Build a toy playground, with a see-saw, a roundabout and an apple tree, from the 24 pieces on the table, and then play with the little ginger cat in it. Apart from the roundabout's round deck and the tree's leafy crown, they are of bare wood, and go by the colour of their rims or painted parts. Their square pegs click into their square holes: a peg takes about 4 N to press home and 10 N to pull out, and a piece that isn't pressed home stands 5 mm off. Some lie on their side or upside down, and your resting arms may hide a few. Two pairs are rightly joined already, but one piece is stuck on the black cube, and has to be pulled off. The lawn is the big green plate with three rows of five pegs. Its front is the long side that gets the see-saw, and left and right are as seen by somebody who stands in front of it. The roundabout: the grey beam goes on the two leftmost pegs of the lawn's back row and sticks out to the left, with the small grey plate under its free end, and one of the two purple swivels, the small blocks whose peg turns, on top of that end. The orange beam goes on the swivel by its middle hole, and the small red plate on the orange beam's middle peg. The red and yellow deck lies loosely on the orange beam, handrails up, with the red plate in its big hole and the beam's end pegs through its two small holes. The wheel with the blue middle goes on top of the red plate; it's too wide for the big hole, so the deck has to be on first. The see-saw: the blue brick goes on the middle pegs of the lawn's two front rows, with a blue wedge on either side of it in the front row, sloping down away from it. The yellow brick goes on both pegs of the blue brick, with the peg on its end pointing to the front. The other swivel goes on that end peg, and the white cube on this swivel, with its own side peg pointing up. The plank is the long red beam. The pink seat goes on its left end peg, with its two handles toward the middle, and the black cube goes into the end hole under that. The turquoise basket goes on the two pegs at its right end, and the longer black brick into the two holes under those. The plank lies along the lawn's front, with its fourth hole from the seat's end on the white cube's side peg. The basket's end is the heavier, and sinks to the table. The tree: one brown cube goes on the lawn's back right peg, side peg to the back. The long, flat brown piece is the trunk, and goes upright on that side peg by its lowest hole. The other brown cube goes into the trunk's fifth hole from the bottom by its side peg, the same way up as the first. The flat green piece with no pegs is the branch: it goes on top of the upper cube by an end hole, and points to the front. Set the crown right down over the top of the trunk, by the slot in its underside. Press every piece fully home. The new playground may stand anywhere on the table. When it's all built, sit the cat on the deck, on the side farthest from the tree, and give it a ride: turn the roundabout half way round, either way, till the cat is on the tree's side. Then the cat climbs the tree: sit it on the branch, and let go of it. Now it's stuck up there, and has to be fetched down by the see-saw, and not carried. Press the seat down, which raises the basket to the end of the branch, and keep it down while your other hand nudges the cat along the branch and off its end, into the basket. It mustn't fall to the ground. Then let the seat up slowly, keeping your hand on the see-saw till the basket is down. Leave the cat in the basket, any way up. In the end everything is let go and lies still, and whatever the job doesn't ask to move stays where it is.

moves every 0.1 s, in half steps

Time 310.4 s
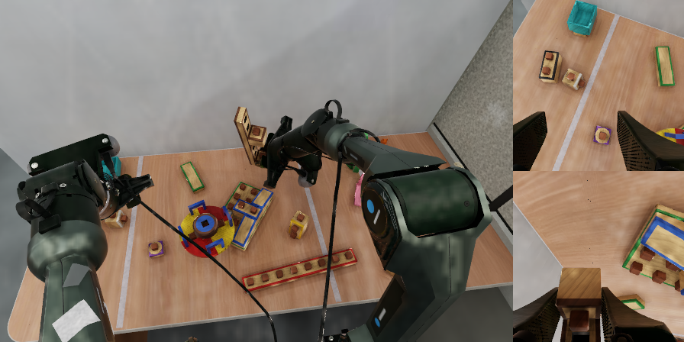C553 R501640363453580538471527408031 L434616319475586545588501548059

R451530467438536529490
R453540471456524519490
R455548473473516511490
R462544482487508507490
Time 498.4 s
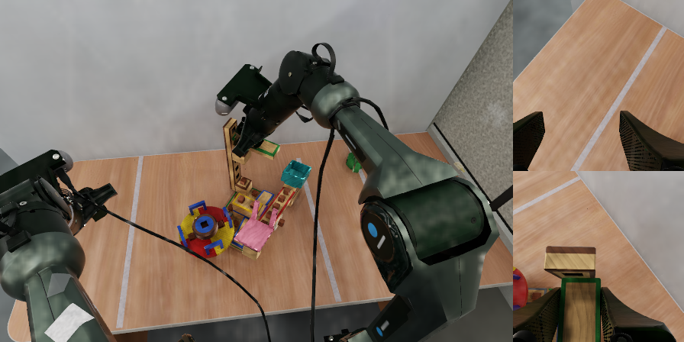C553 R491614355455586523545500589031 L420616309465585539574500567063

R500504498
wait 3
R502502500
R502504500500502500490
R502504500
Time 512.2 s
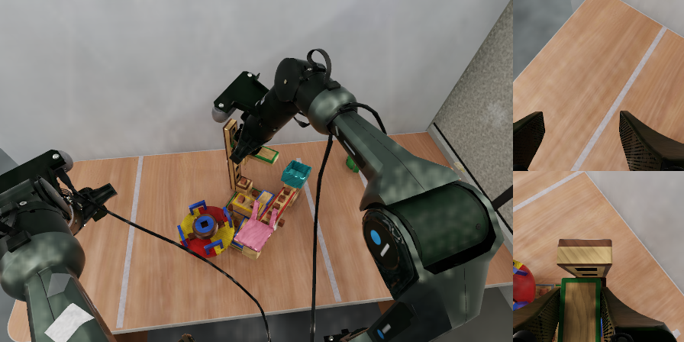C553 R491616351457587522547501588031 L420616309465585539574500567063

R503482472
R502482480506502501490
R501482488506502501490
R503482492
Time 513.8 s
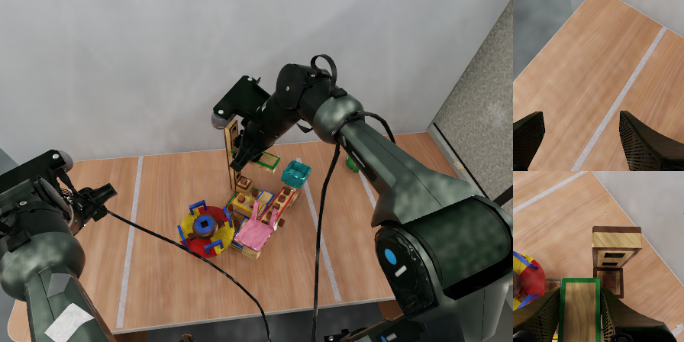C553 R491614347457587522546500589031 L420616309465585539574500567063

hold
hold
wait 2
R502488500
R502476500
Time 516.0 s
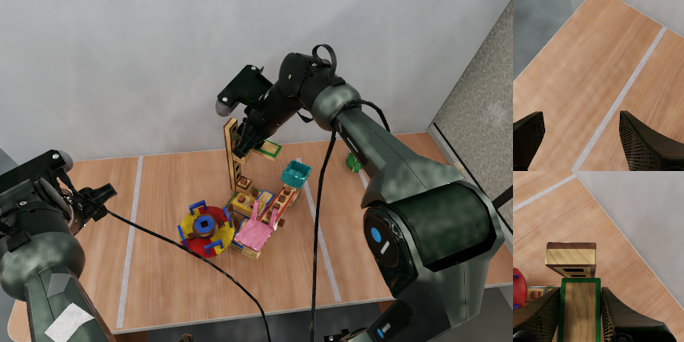C553 R492614355456586525548499588031 L420616309465585539574500567063

hold
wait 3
R498502500
R494504499
R494504499
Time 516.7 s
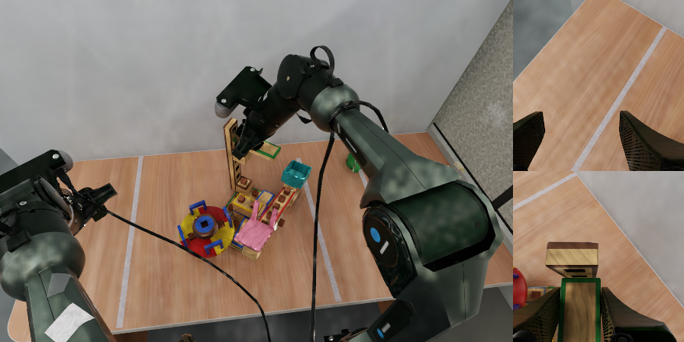C553 R492614354457587525548499588031 L420616309465585539574500567063

R496504500
R498504500
hold
hold
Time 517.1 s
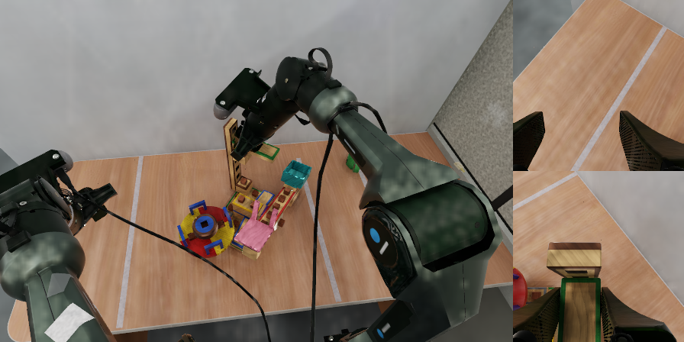C553 R491615354457587525548499588031 L420616309465585539574500567063

hold
hold
hold
R498500500500498500490
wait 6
R498498500500496500490
hold
hold
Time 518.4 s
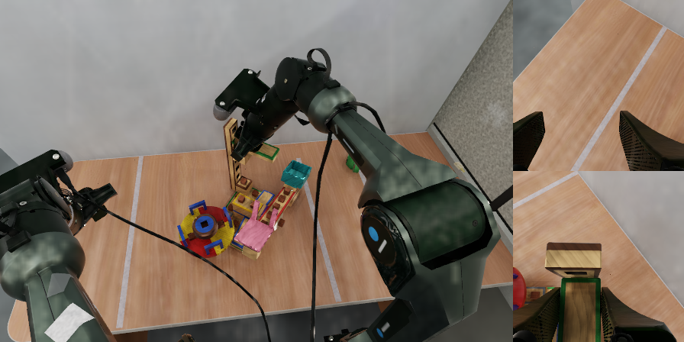C553 R491616354457587525547498588031 L420616309465585539574500567063

R498496498
hold
hold
hold
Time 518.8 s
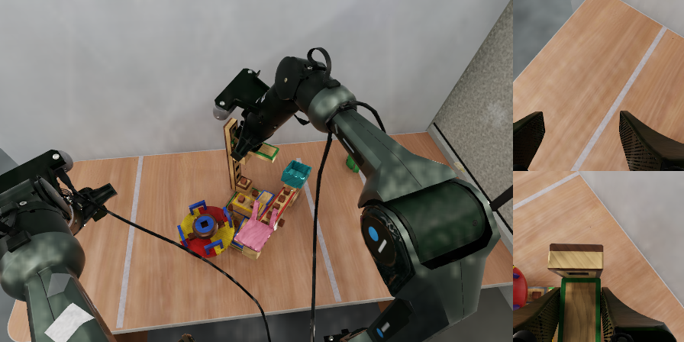C553 R491615354457587524546499589031 L420616309465585539574500567063

hold
R500500500
R500502500
hold
R500504500
R502506500
R502508498
R502510498498500500490
R502512496496500498490
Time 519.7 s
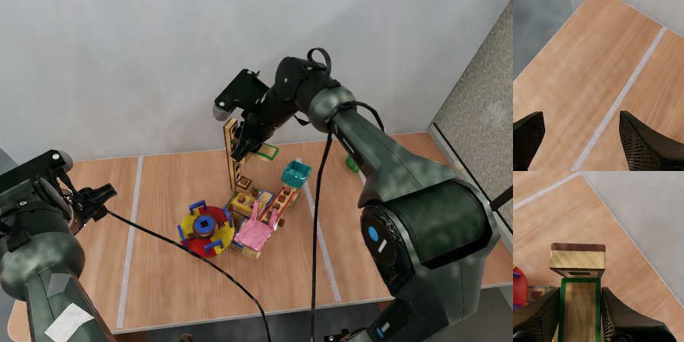C553 R491616354456587523546499589031 L420616309465585539574500567063

R502512496
R502510496
R502510498
R502510498
R504510498
R504508498
R504508498
R502508498
R502506498
R502504498
R502504498
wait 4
R502508498
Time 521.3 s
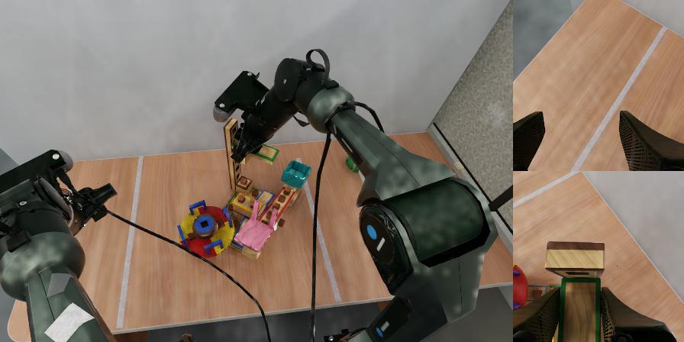C553 R491617354457587523546500589031 L420616309465585539574500567063

R502512498
R502516498498500500490
R502520496
R501524494496500498490
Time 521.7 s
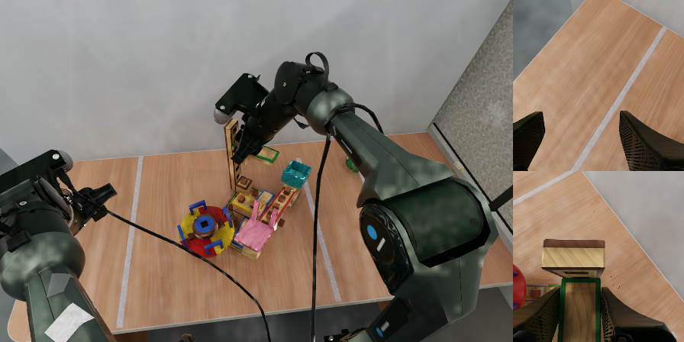C553 R491618354457587523547499588031 L420616309465585539574500567063

R501528492
R503530492
R505534490492500495490
R505534490492500495490
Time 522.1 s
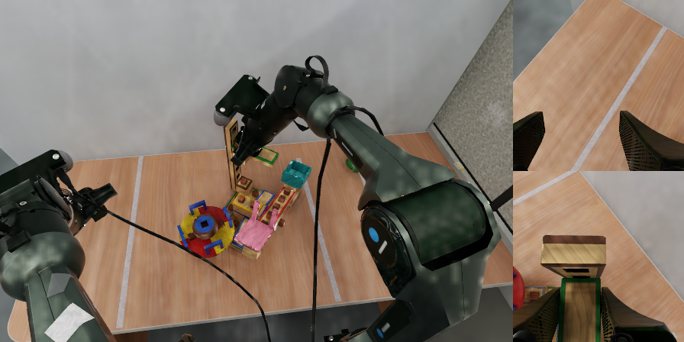C553 R491618354457587525547499588031 L420616309465585539574500567063

R505532489492500495490
R505532492492500495490
R503532494492498495490
R502522496494500497490
R502512498496500500490
R500502500498500500490
R498494502500500502490
R498496502
hold
R498496500
R498496500
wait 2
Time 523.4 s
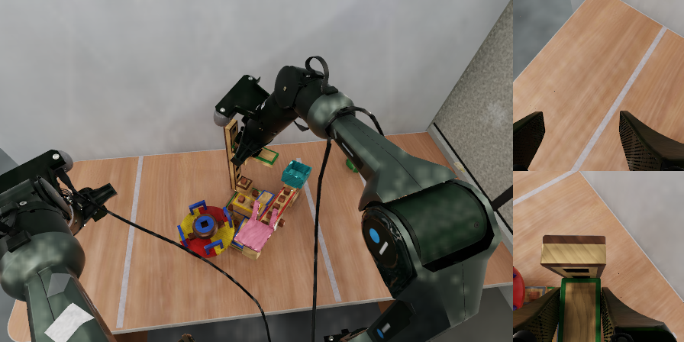C553 R491618354457587525547498588031 L420616309465585539574500567063

hold
hold
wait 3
R498498502500502500519
R498498500500500500519
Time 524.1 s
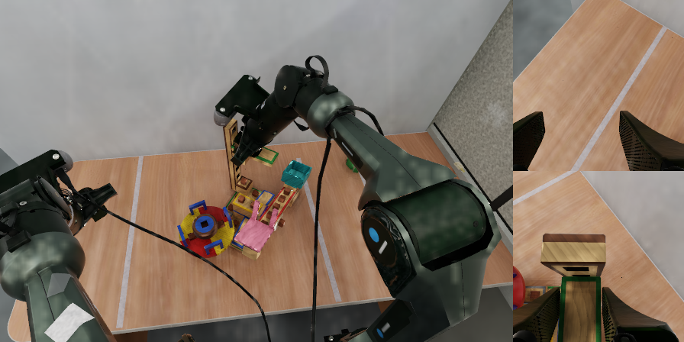C553 R491618354457587524547499588040 L420616309465585539574500567063

R498498500500500500516
R498498504
R500498504
R500498504
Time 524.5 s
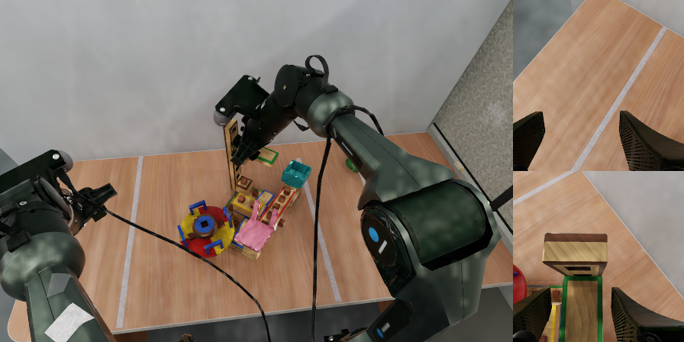C553 R491618353457587524547499588049 L420616309465585539574500567063

R500498504
R506486499 L515500508500504500500
R515472496 L529498515500508500500
R537456490504506500500 L555496526498516500492
R560442484504512500500 L575494532498522500492
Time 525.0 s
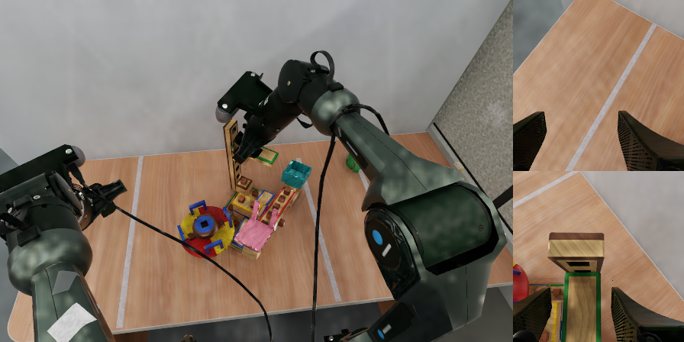C553 R493615353457587525548499588049 L425616313467585540578500562059

R600440485506530501506 L609490534498530500487
R631448482504544498506 L633488535498536502491
R650460472504554498507 L650484524500540504491
R655468463502558498500 L653484515501540506494
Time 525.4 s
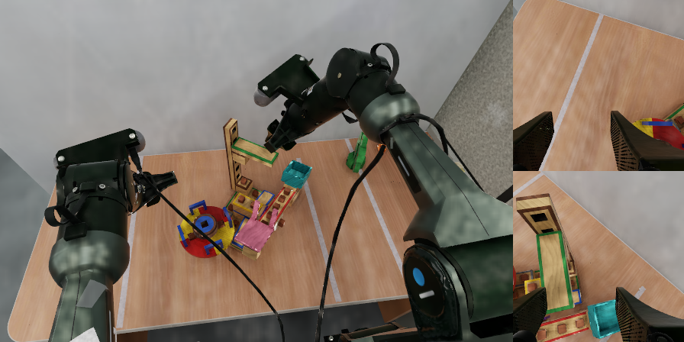C553 R513605351463585538568496573057 L447613320475585547590502543047

R651474448502560498500 L651480500506540505500
R647476440502562498500 L650476490508542505500
R643484425504566498500 L648472494512540503500
R638490416504568500500 L645470502514538502500
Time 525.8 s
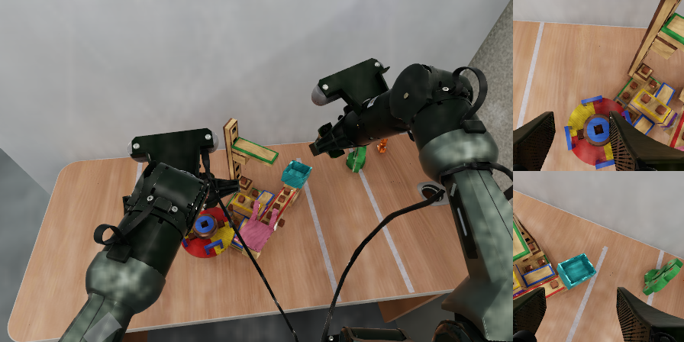C553 R537600342480583551589495545058 L473609320486582556598504518045

R636502412504574500500 L641464521514532500500
R638508414502576500500 L639464539514528500500
R640518419502580500500 L634472561512524499500
R643524425500584502500 L629480574510520499500
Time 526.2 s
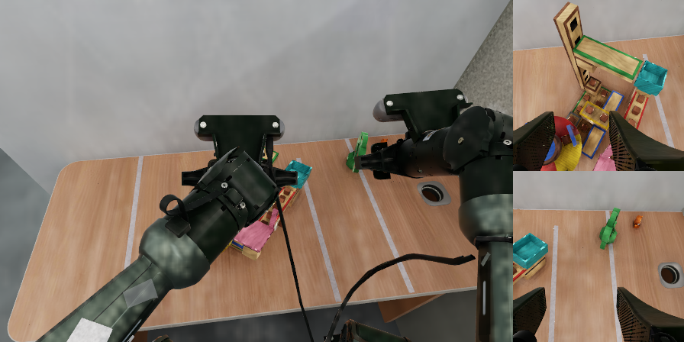C553 R559601329502583556600496502058 L496604328496577563600504501045

R644534431500586502500 L627488586510518497500
R646538437500586502500 L627496592508516497500
R644542437500584502500 L627512590508516497500
R642544435500584502500 L627524588506516497500
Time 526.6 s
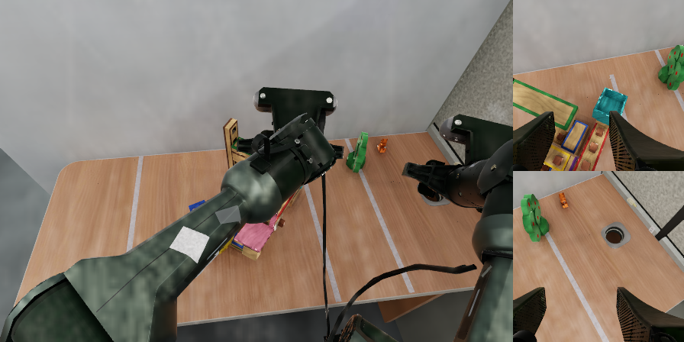C553 R583606318526583549589498455058 L516605343503575566600503492045

R626546433498576504500 L628536582506516497500
R612546432498568504500 L630542579506516497500
R588540435498554502500 L629552570506514497500
R571534441498546502500 L630560564504514496500
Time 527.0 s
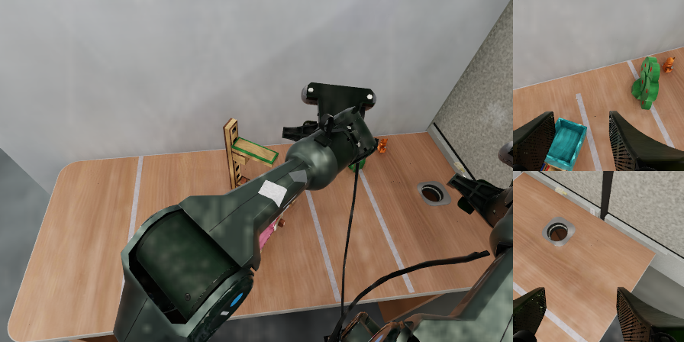C553 R600612308540584536567500426058 L537614356510573567599502484045

R551528453498534500500 L627570556504516496500
R540524462498526500500 L625576552504516496500
R527518473498516500500 L612576540505514494500
R518514480498512500500 L601572533505514494500
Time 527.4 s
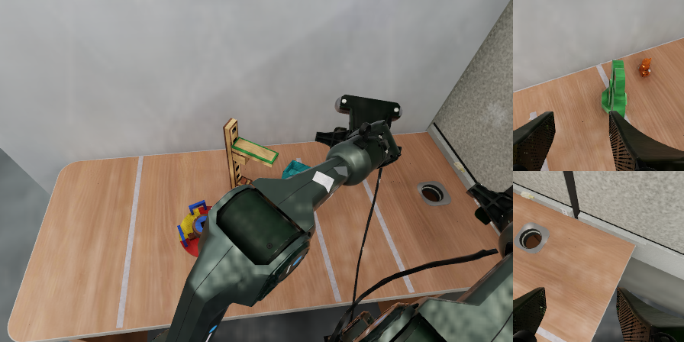C553 R605615303544585530556501417058 L556628365516572567597501475045

R511512487498506500500 L580562527502510496500
R507510491 L564550525502508496500
R505510492 L542536525502504496500
R503510494 L528524523
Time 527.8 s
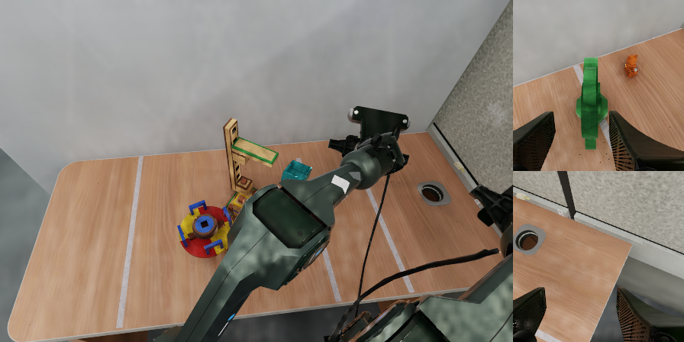C553 R606615303545585529554501416058 L565639369519572567596500472045

R503510494 L516512518
R503510494 L509504513
R505506494 L505498507
R502504496 L502496504
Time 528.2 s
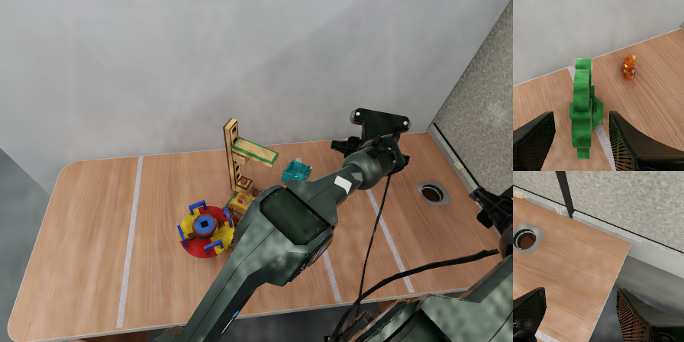C553 R606616302545585529554500416058 L567641371520572567596500471045

L502494504
L502494502
L500494502
L500494502
L500494502
L500494502
L500496500
L500496500
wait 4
L501506508
L504516517500502502500
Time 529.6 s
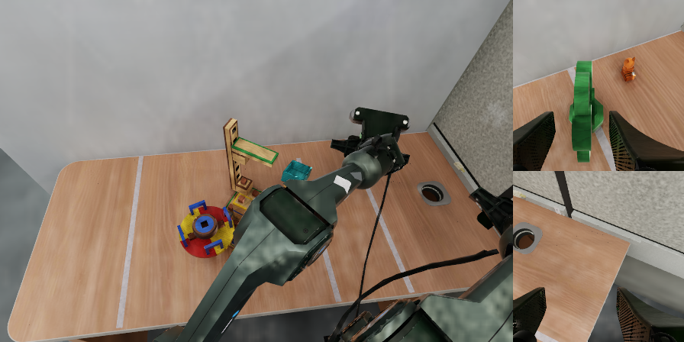C553 R606616302545585528554500416058 L567640372520571567596500471045

L509530529
L510546535
L511550531
L509546527
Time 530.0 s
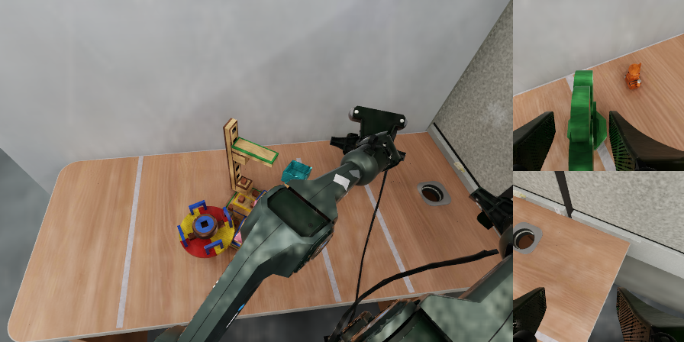C553 R606616302545585528554500416058 L569645377520571568596501470045

L508532519
L507524511
L504518504498500500460
L500516500498498500460
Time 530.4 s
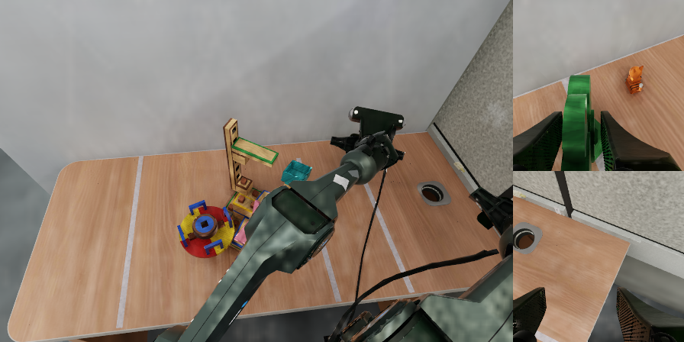C553 R606616302545585528554500416058 L570647380521570568595500470027

L498514498498498500470
L500514498498500502480
L500516498498500502480
L500514498498500502480
L500514498
L500514498
L500512498
L498512498
L498510498
L498510498
L498510498
L498510498
L498510498
L498508500
L498508500
L498508498
L500508498
L500508498
L498506500
L498506500
L500506500
L500506500
L500506498
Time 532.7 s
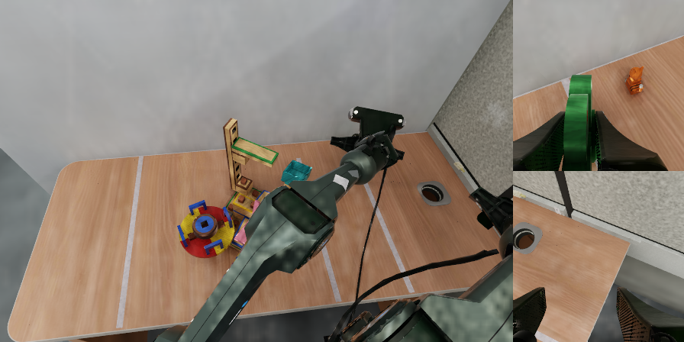C553 R606616302545585528554500416058 L570647380521570568595500470022

L498506498
L498506500
L498506500
L498504498
L500504498
L500504498
L500490500
L500474502
L490446503
L481418504500498498490
L447386504500494500490
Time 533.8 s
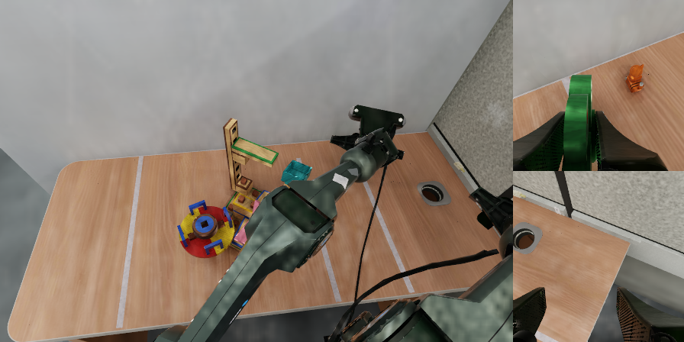C553 R606616302545585528554500416058 L569647379520573565595501470022

L417352507500492498490
L396322509504492496490
L393304506509494493490
L392304492509496493490
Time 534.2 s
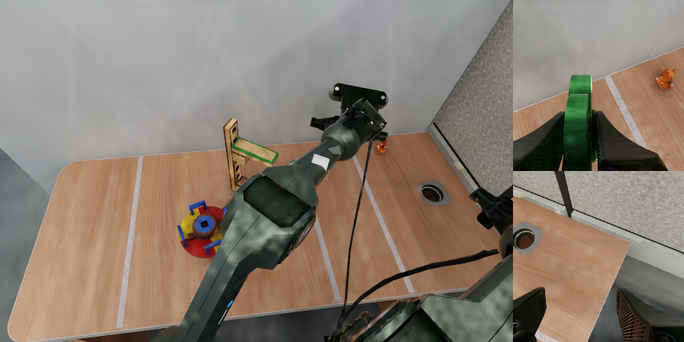C553 R606616302545585528554500416058 L552632380513577562597504474022

L392314480509498493490
L391324466507500493490
L390330456507500493490
L391336444507502491490
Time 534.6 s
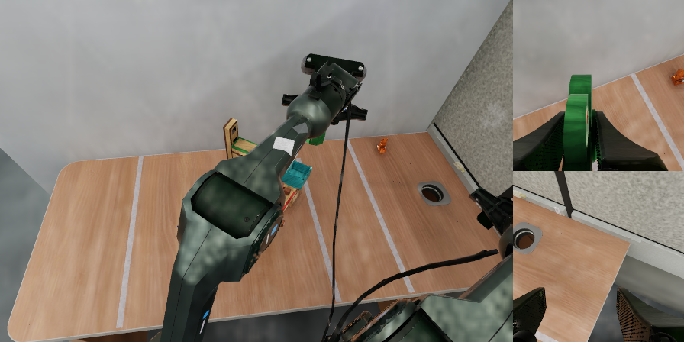C553 R606616302545585528554500416058 L534614375512580559597503475022

L393342432509504491490
L392348424509508491490
L390354420511512491490
L386362421513518491490
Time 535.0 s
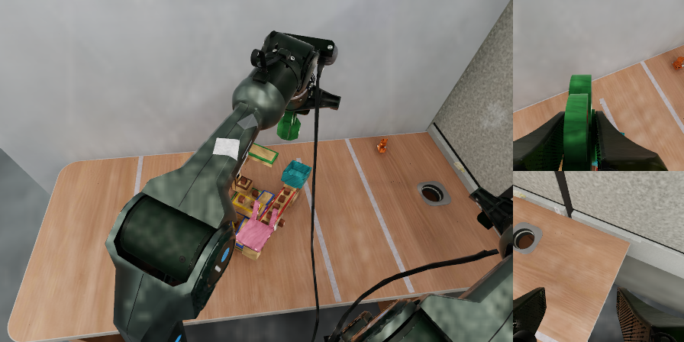C553 R606616302545585528554500416058 L516598364516581556596501472022

L382370423515522490490
L386382435521526490490
L393392446527530489490
L416416461531526491490
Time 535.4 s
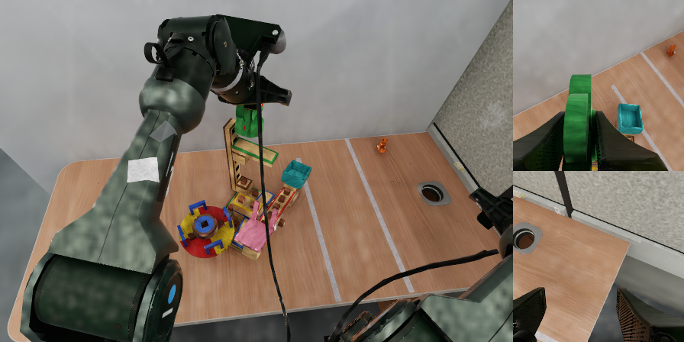C553 R606616302545585528554500416058 L497588356527578556591497460022

L433438471531522493490
L458458481527514495490
L473466491525508497490
L483464494522502500490
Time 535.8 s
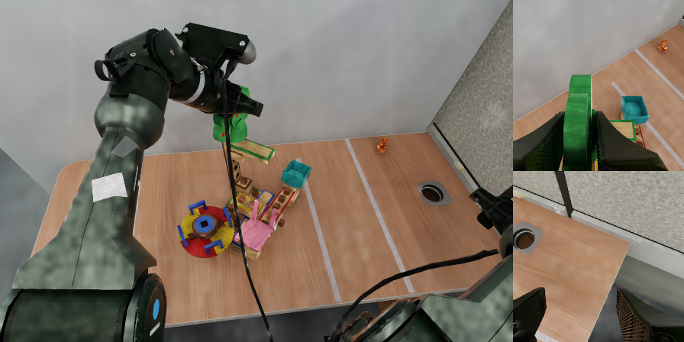C553 R606616302545585528554500416058 L490590354535575556588494452022

L486458496520500502490
L488450497520498502490
L488444497520498500490
L488444497520496500490
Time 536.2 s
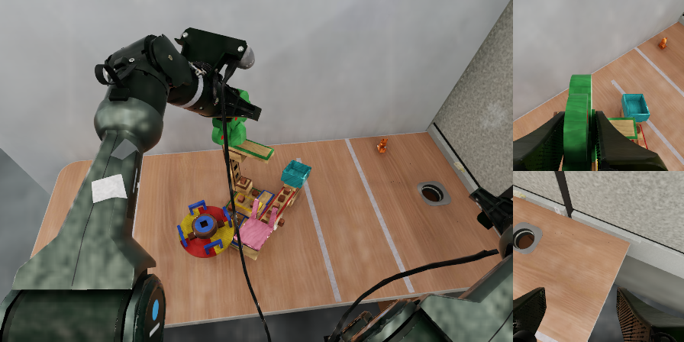C553 R606616302545585528554500416058 L490591354536575555587494451022

L490444497520496500490
L490444497520498502490
L490444497520498502490
L492448497518498502490
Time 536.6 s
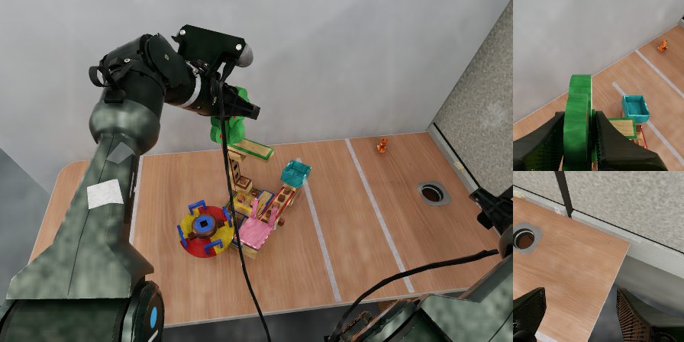C553 R606616302545585528554500416058 L489589353535573558587496452022

L494460501516498502490
L496474504510498501490
L500490502
L504502496
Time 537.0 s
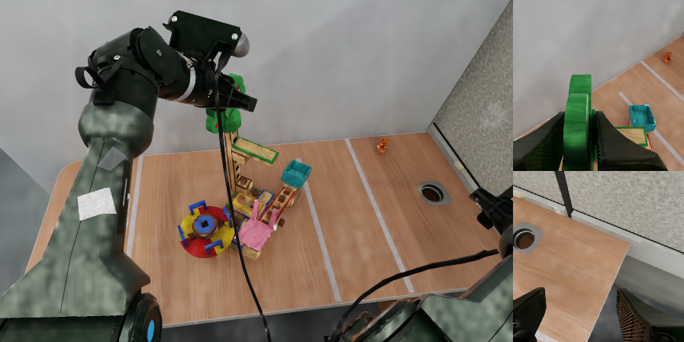C553 R606616302545585528554500416058 L488584354534569564588500453022

L507506495
L504506496
L504506496
L504506496
L504504496
L504504498
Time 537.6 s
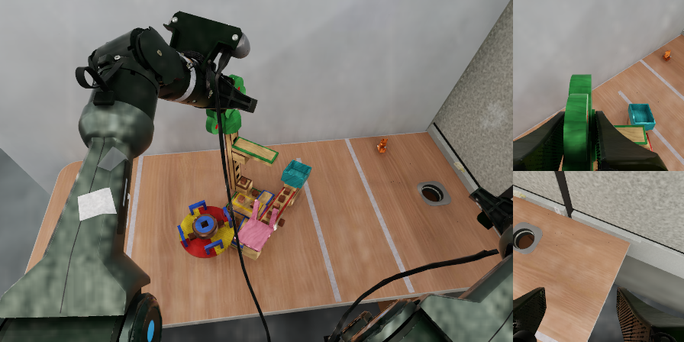C553 R606616302545585528554500416058 L488584354534570563588500453022

hold
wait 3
L503502506
L507502513
L510502519
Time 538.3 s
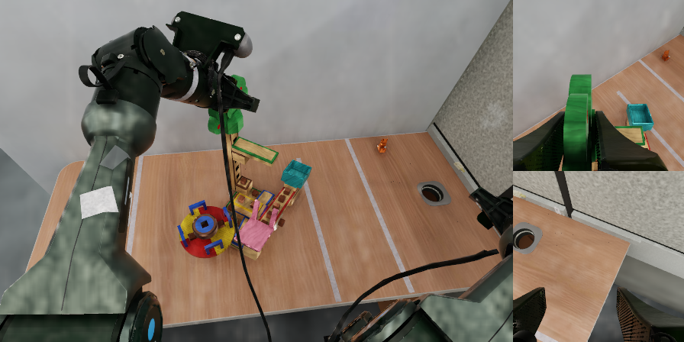C553 R606616302545585528554500416058 L489584354534570562588500452022

L509504525
L503506525
L500506522
L496504518
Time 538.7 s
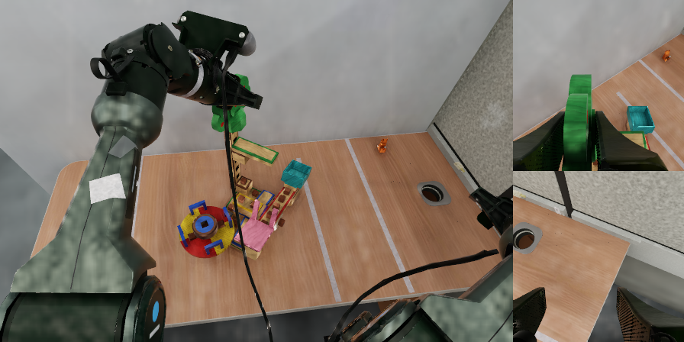C553 R606616302545585528554500416058 L490586357534571561588499452022

L494502515
L493500513
L493498511
L495496510
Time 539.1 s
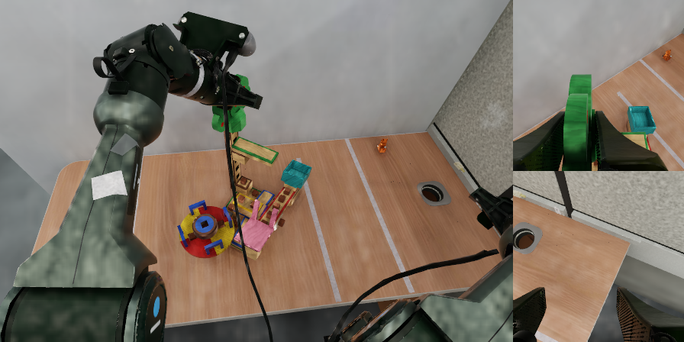C553 R606616302545585528554500416058 L490586357534571561588499452022

L495496510
L495496510
L497498508
L500498504
hold
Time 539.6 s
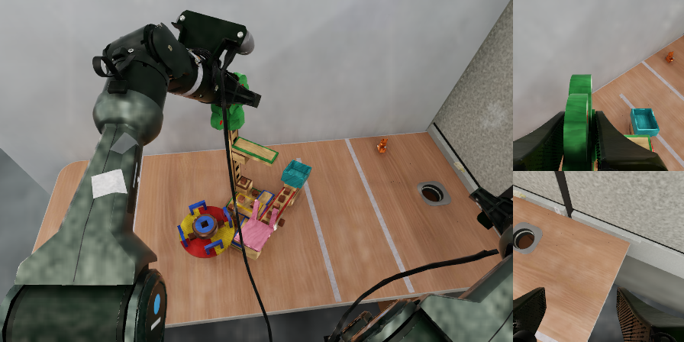C553 R606616302545585528554500416058 L489586359534570562588500452022

hold
hold
hold
L496500502500502500490
L492502503
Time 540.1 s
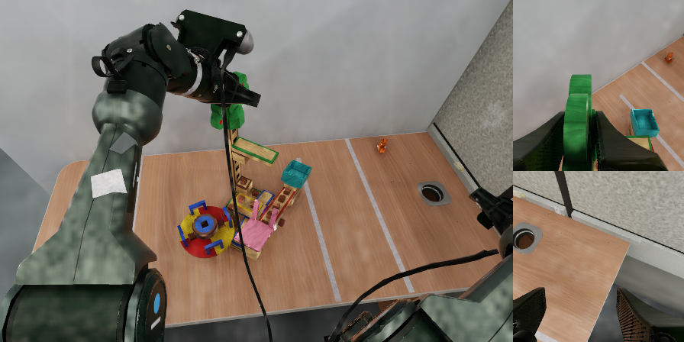C553 R606616302545585528554500416058 L489586359534570563588500452022

L492502501
L496504500
L498504498
L498506498
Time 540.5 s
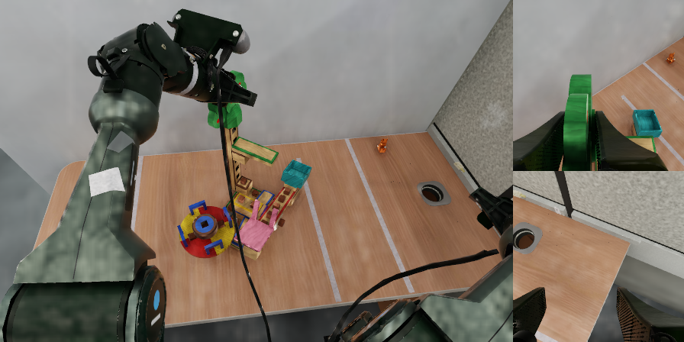C553 R606616302545585528554500416058 L488586359534570563588500452022

L500506498
L500506496
L502506496
L502506496
L502506496
L500506496
L500504498
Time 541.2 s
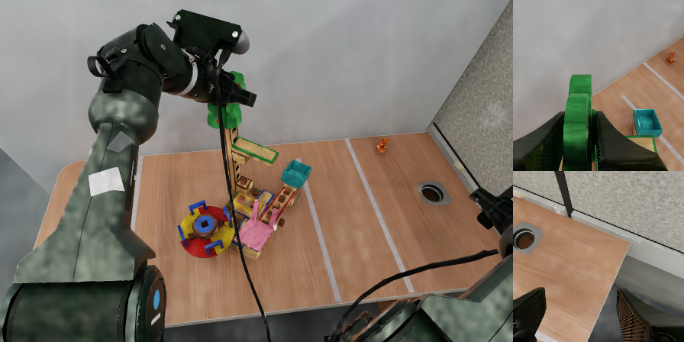C553 R606616302545585528554500416058 L488586359535570563588500452022

L500504498
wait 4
L500504500
L500510500
L500512500
L500508502
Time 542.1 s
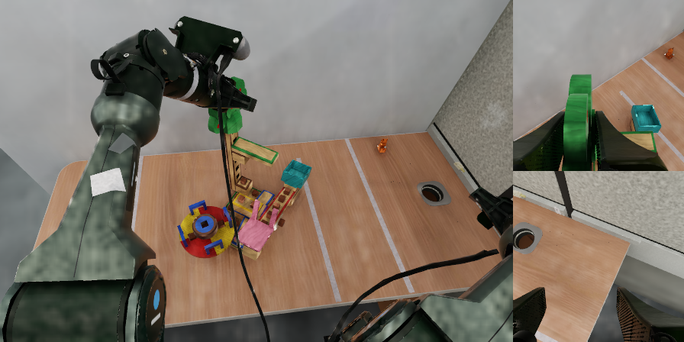C553 R606616302545585528554500416058 L488589358535571561587499451022

L500504504
L500504504
L500508504
L500512504
